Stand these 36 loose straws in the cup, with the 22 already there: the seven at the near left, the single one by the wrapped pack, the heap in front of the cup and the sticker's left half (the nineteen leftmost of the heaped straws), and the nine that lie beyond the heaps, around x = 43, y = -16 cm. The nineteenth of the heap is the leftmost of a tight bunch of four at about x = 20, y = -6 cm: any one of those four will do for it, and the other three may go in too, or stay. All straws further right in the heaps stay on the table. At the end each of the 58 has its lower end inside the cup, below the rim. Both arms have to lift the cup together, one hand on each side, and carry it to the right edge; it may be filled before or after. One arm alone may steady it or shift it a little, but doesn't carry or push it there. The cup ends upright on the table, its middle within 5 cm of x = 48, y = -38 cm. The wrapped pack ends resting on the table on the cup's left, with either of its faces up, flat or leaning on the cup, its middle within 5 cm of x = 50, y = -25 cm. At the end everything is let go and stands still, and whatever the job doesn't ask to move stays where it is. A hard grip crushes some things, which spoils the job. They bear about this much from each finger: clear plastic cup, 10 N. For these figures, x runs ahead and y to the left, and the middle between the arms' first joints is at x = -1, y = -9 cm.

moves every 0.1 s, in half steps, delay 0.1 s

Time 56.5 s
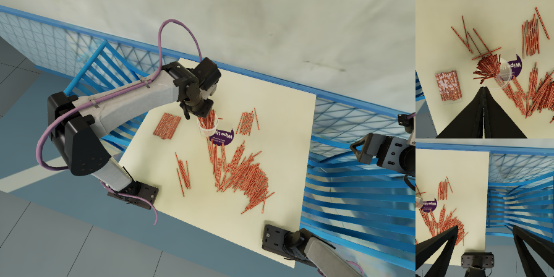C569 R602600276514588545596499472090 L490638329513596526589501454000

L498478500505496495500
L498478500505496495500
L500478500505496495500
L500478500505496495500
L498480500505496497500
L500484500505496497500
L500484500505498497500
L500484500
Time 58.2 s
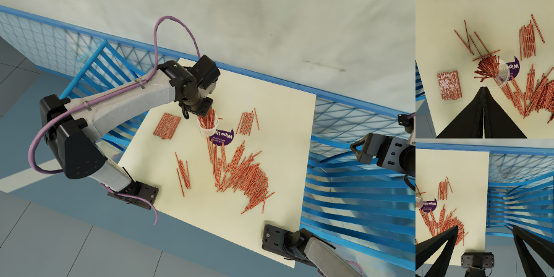C569 R602600276514588545596499472090 L490636329514595529589500455000

L508528549498474500500
L512542574498462500540
L514556587498456500540
L504550566498464502540
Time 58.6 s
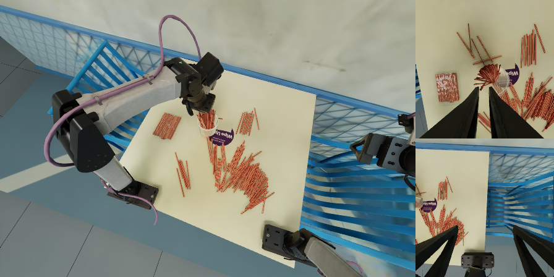C569 R602600276514588545596499472090 L492638335512594531594500465027

L502546564498464500540
L505544571498462500533
L505540562498468500514
L499558561496468501500
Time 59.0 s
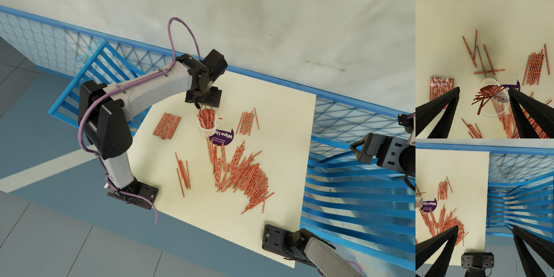C569 R602600276514588545596499472090 L494643346508594533598498482079

L494568556495468503500
L499568559495468503500
L497580561497470503500
L494586556497474503500
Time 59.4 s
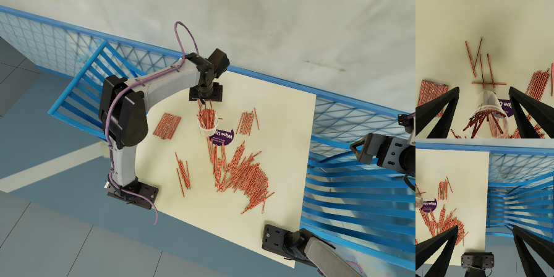C569 R602600276514588545596499472090 L495650354503595533600498497080

L491586549497478503500
L491582543498484502500
L492572535498490502500
L494562529500494502500
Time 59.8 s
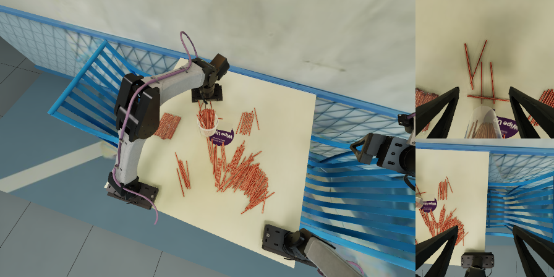C569 R602600276514588545596499472090 L494661361499595532600498507080

L495558523
L494550519
L491548514
L489548514
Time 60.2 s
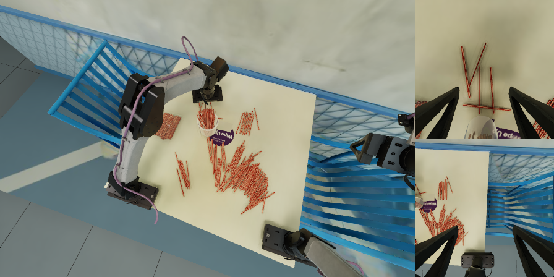C569 R602600276514588545596499472090 L495664363500594533600497507080

L487552512495496503500
L486556509495498505500
L484556507495498505500
L487552505495498505500
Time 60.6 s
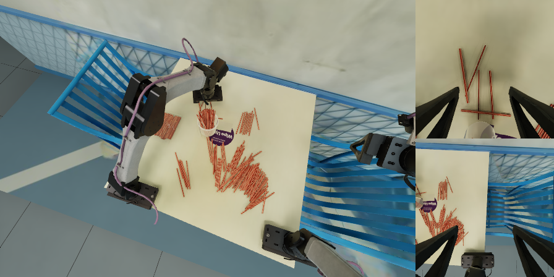C569 R602600276514588545596499472090 L495666364501594534600497508080

L485548501492498507500
L484548499492498507500
L482546498492498507500
L482540498492498507500
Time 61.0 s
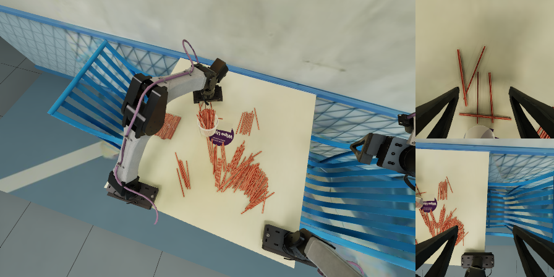C569 R602600276514588545596499472090 L495668365501594534600496508080

L482540498492498507500
L482540498492498507500
L484540497492498507500
L484540497492498507500
L486536497492500507500
L488526497495500505500
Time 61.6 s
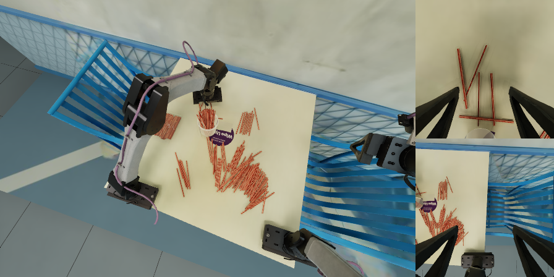C569 R602600276514588545596499472090 L495670365500594533600497509080

L488522497
L488522497
L490522498
L490522498
L488522497
L488522497
L488522497
L490522498
L488522497
L490520498
L493520496
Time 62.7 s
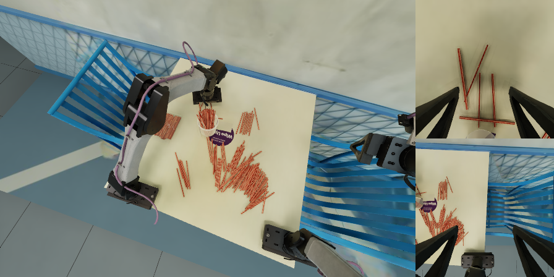C569 R602600276514588545596499472090 L494670365499594533600497509080

L493520496
L493520496
L493520496
L493520496
L493518496
L494510499
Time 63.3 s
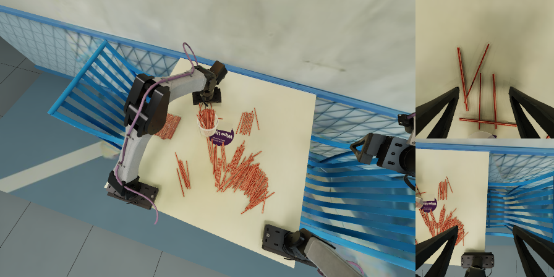C569 R602600276514588545596499472090 L494672365499595532600499509080

L496504499
L496504499
L490508498
L486510497
L485510495
L489510495497502503500
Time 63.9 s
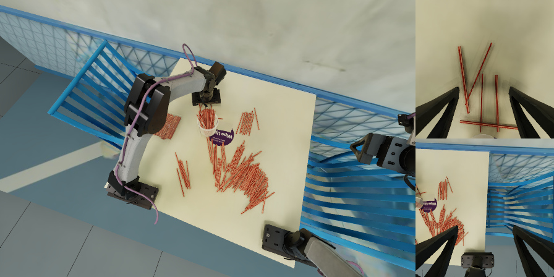C569 R602600276514588545596499472090 L493673365498595531600499510080

L495508497
L498508498
L497512497498502502500
L495518495495502503500
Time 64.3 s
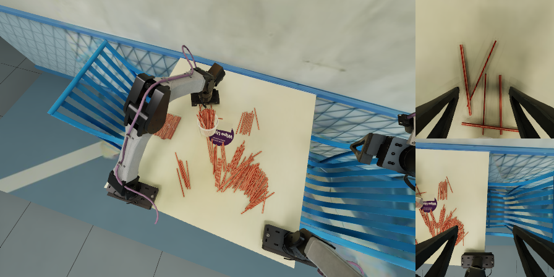C569 R602600276514588545596499472090 L492674365497595531600499510080

L495522493495502505500
L493524492495502505500
L495522493495502505500
L495516493
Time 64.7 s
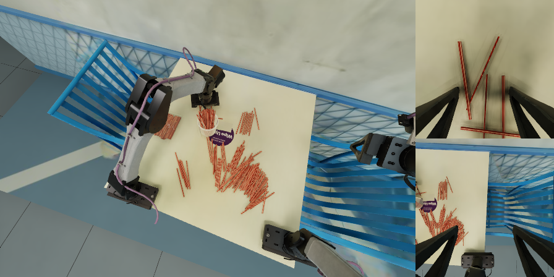C569 R602600276514588545596499472090 L491677364496596529600501510080

L500500500500500500500
hold
L500498500
hold
L499514496498500500500
L495530493497500497500
L495530493497500497495
L494528490494500499495
L496528489494500499494
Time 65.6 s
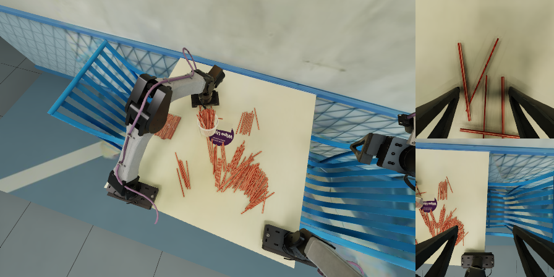C569 R602600276514588545596499472090 L491677365497595531599500510076

L497528487492502498494
L497528487492502498494
L497528485492502498494
L497530485492502498494
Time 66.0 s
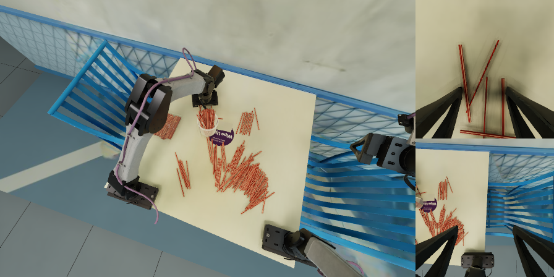C569 R602600276514588545596499472090 L491677365496595532599500510068

L498528483492502498494
L498528483490502498494
L498528481490502498494
L498528481490502498494
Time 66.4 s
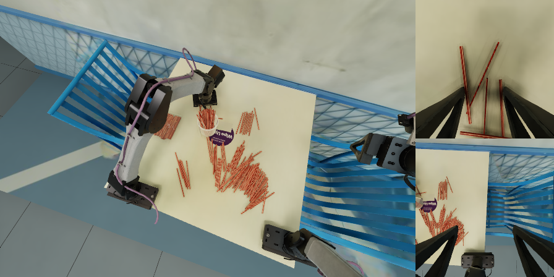C569 R602600276514588545596499472090 L491677366496595532599500511059

L498528481490502498494
L496528481490502498494
L496528479490502498494
L498528479488502497494
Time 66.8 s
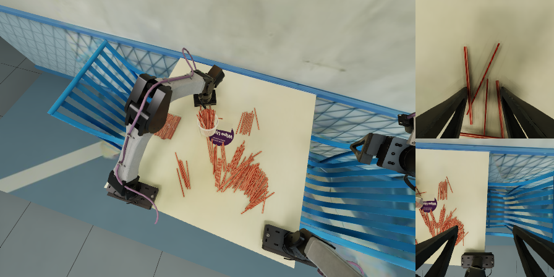C569 R602600276514588545596499472090 L491677366496594533599500511051

L498528479488502497494
L499528477488502497494
L501528478488502497494
L501528478488502497494
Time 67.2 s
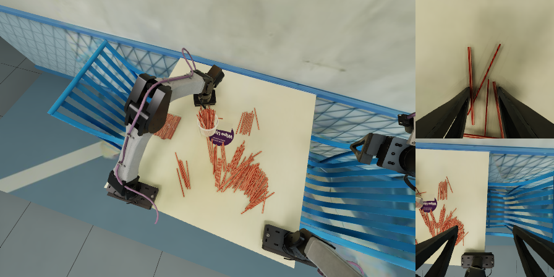C569 R602600276514588545596499472090 L491677366496594533599500511043

L501528478488504497494
L501528478488504497494
L501528478488504497494
L503528476488504497494
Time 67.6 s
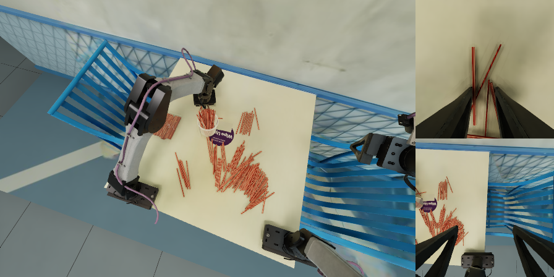C569 R602600276514588545596499472090 L490677366496594533599500511033

L503528476488504497494
L503528476488504497494
L503528476488504497494
L503528476488504497494
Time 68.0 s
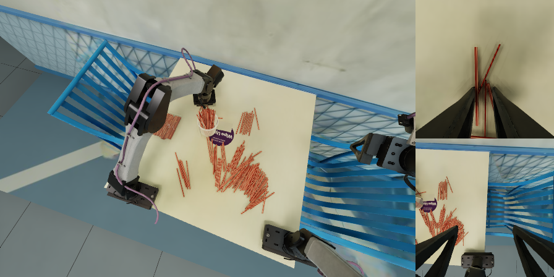C569 R602600276514588545596499472090 L490677366496594533599500511025

L503528476488504497494
L503528476488504497494
L505528477488504497494
L505528477488504497494
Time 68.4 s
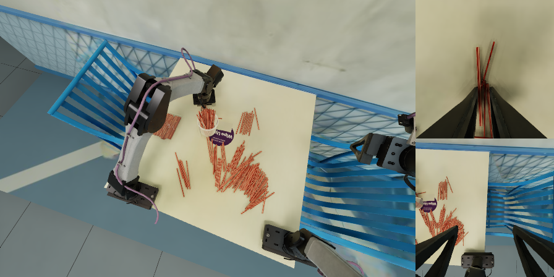C569 R602600276514588545596499472090 L490677366496594533599501512017

L505528477488504497494
L505528479488504497495
L507528479490504498495
L507528479490504498495
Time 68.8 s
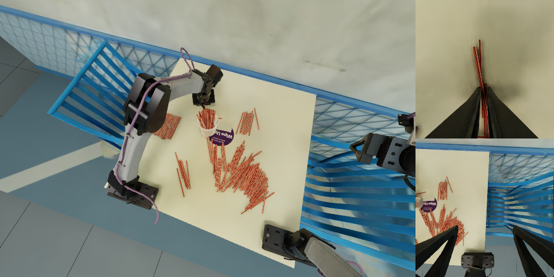C569 R602600276514588545596499472090 L489677366495594533599501512010

L507528479490504498495
L507528479490504498495
L507528479490504498495
L507528479490504498495
L507528479490504498507
L510508482492504498500
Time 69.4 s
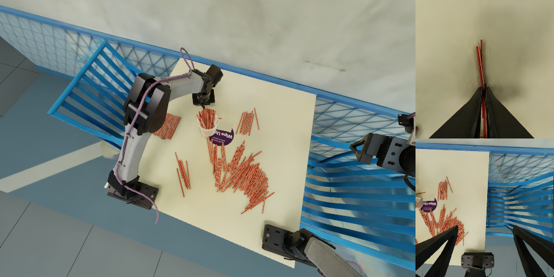C569 R602600276514588545596499472090 L489677367495594533599501512006

L511486486494504501500
L509486496494504501500
L509486506494504501500
L507488524
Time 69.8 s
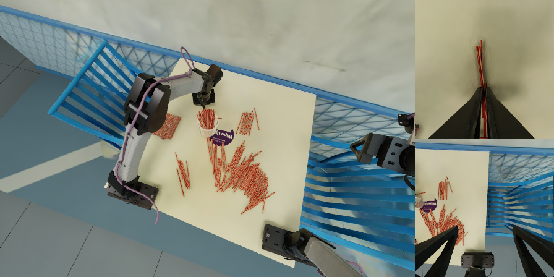C569 R602600276514588545596499472090 L490676366496595531599501512007

L502488539
L498486547
L492486547
L491486533
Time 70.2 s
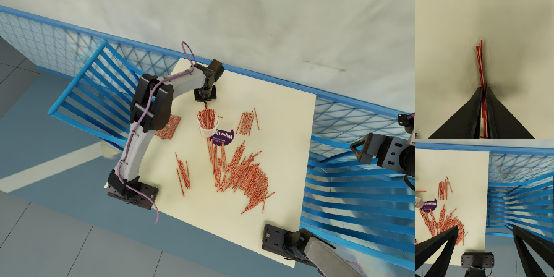C569 R602600276514588545596499472090 L491676373496595530599500511007

L494486525
L498486520
L501486523
L498488520
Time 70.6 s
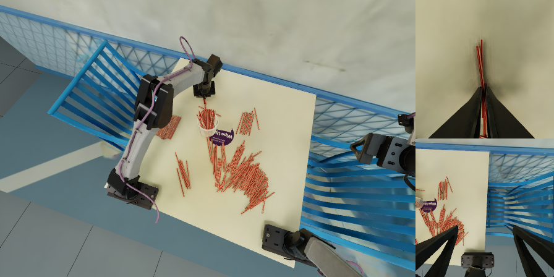C569 R602600276514588545596499472090 L490676378496595530599501511007

L495488511
L497488512
L499486514
L502486519
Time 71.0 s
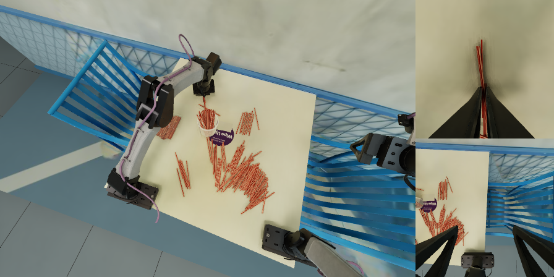C569 R602600276514588545596499472090 L489676380496596529599501511007

L499486516
L498488510
L499488504
L500488502
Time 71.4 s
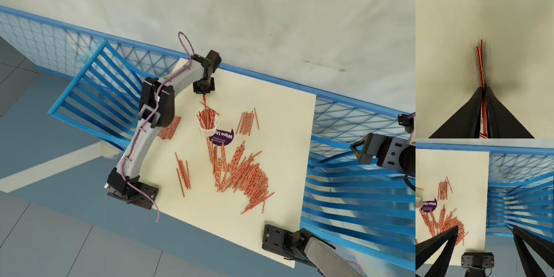C569 R602600276514588545596499472090 L489676382496596529599501511007

L503488503
L503488505
L503488505
L503486505
L503486505
L503488505
L503486505
L503488505
L503486505
L503488505
L503486505
L503488505
L503486505
L503486505
L503488505
L503486505
L503486505
L503488505
L503486505
L503488505
L503488505
L503486505
L487482513
L469478520
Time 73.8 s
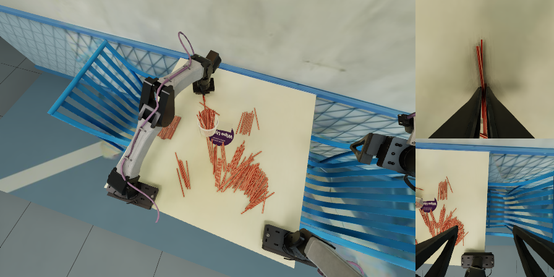C569 R602600276514588545596499472090 L489676381495596528599502510007

L458470524
L454464525
L471450512
L490434498505504497500
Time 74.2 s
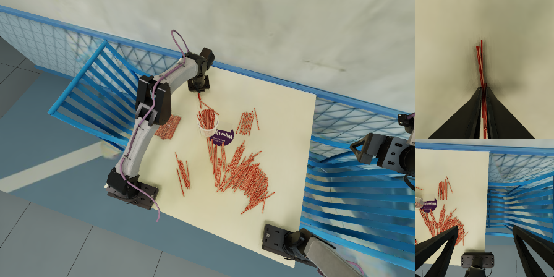C569 R602600276514588545596499472090 L482676385495596528599502512007

L510404484507504497500
L520374474509502496500
L529342470513502497500
L525362479513500495500
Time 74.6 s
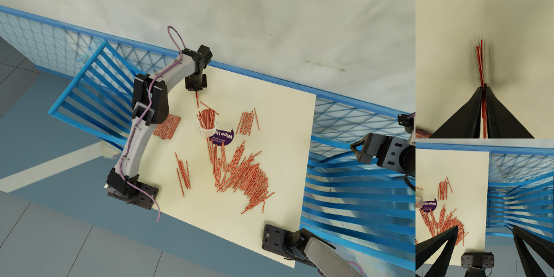C569 R602600276514588545596499472090 L480671383494596526599503511007

L524354476515498497500
L517360469513496499500
L517356461512494501500
L523366450513496499500
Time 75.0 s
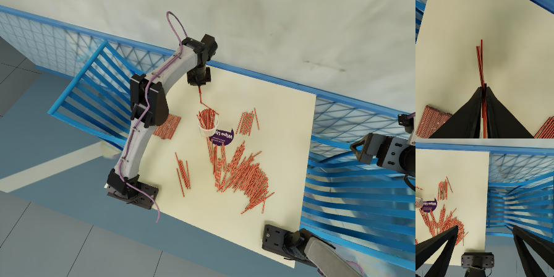C569 R602600276514588545596499472090 L485655379495596529599502511007

L527380442513496499500
L516408456511496498500
L503434476508494500500
L492456490506494501500
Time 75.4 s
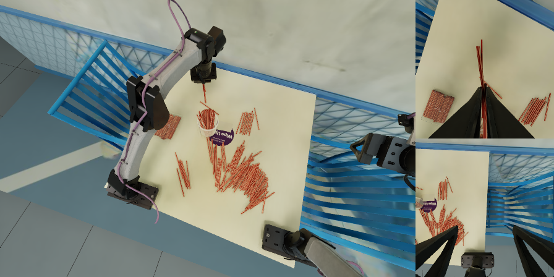C569 R602600276514588545596499472090 L490645372496595531600501510007

L488462497506494501500
L492462500508496500500
L493462503509496498500
L493464503509496498500
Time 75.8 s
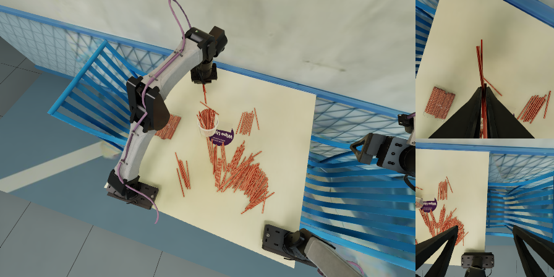C569 R602600276514588545596499472090 L490644371495595530599502510007

L495464503509496498500
L495464503509496498500
L495462505509496498500
L495462505509496498500
L495462505509496498500
L495462505509498498500
L495462505509498498500
L495462505509498498500
L495462505509498498500
L495462505509498498500
L495462505509498498500
L495462505509498498500
L495462505509498498500
L495464503509498498500
L498468502507498497500
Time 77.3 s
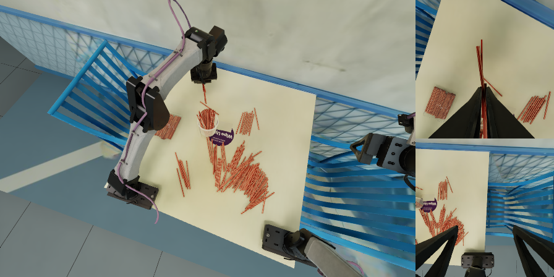C569 R602600276514588545596499472090 L490643371495595532599502511007

L498478500
L500490500
hold
hold
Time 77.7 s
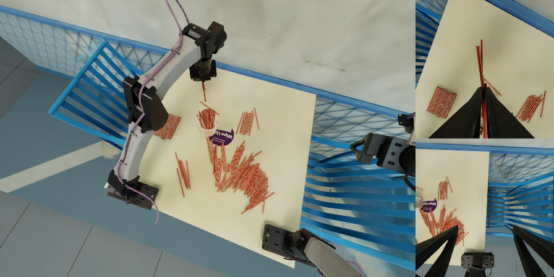C569 R602600276514588545596499472090 L490640371495594533599501511007

hold
L498506498
L500506500
L500506500
L507508479
L515510460498500502500
